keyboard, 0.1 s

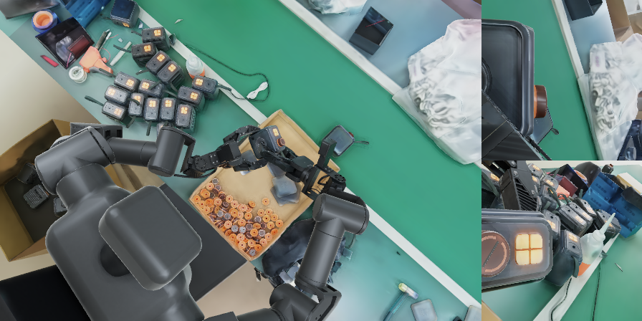R 82 1027 201, -71 38 59, 64 71 31, 53. L 73 1028 209, 84 42 36, 34 11 -93, 89. Camera 1209, 0 99 15, 100 0 0

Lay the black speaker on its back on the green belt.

R> x13 L> w1 x16
